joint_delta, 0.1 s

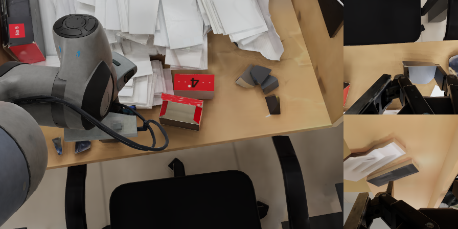R joints -2 -64 -8 -159 -5 127 -6, 353 -506 403, 51 -1 -86, -1 100 -2, 87. L joints 63 -27 -113 -142 -45 131 -12, 253 139 37, -24 6 -97, 4 100 6, 42. Camera 6 -11 861, 32 0 -95, -13 -99 -5

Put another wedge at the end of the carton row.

R500500500500500500500501 L507491480484485516524459
